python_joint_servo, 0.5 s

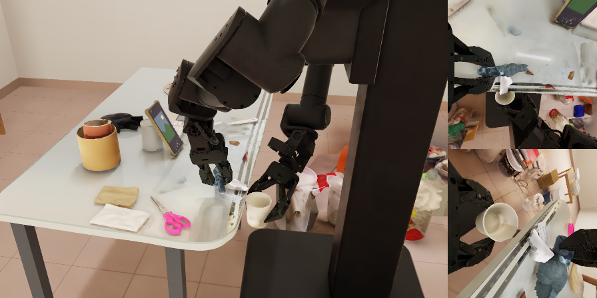R joints 7 -8 71 -56 -5 -7 -19, 102 133 -99, 47 60 -65, 79 -61 1, 63. L joints -33 64 -80 -121 16 43 -34, 199 173 33, -15 -35 -92, -98 -3 17, 17. Camera 52 1114 678, 12 -86 -49, -99 -14 0
right.servo_j([0.127, -0.136, 1.231, -0.979, -0.082, -0.131, -0.335])
right.gripper.move(0.063)
left.servo_j([-0.567, 1.115, -1.402, -2.104, 0.282, 0.745, -0.588])
left.gripper.move(0.017)

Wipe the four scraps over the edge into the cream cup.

right.servo_j([0.121, -0.139, 1.247, -0.979, -0.099, -0.132, -0.343])
right.gripper.move(0.053)
left.servo_j([-0.530, 1.128, -1.386, -2.126, 0.275, 0.755, -0.575])
left.gripper.move(0.000)
